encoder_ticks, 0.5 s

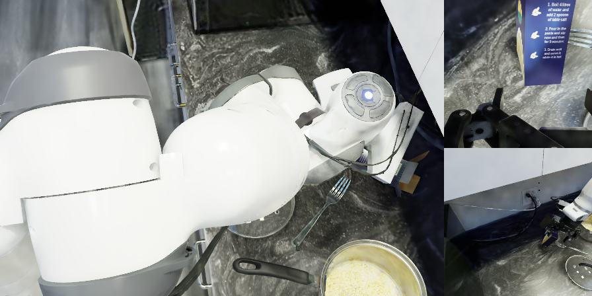R joints -46 41 53 -124 -30 158 -118, 598 152 108, 16 36 -92, -59 -71 -38, 88. Camera 286 -337 943, 9 52 -85, 98 -18 0
1530,2513,2649,640,1705,3845,702,88

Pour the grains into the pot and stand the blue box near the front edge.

1458,2619,2710,692,1727,3792,598,88
